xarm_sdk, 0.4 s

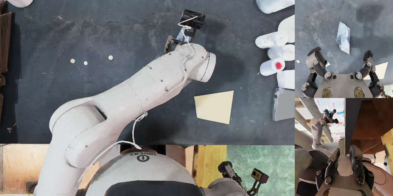R 26 -332 1, 90 44 0, 0 0 -100, 31. L 481 -145 82, 39 -9 -91, -24 -97 0, 120. Camera 303 3 860, -1 -2 -100, 1 -100 2
right.set_servo_cartesian([26.0, -332.3, 1.4, -90.2, -0.1, -63.9])
right.set_gripper_position(221)
left.set_servo_cartesian([481.3, -144.8, 81.9, -180.0, -23.9, -13.6])
left.set_gripper_position(850)

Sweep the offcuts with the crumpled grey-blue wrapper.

right.set_servo_cartesian([26.1, -332.3, 1.7, -90.1, 0.0, -63.9])
right.set_gripper_position(213)
left.set_servo_cartesian([491.3, -143.8, 61.4, -179.8, -23.9, -13.1])
left.set_gripper_position(660)
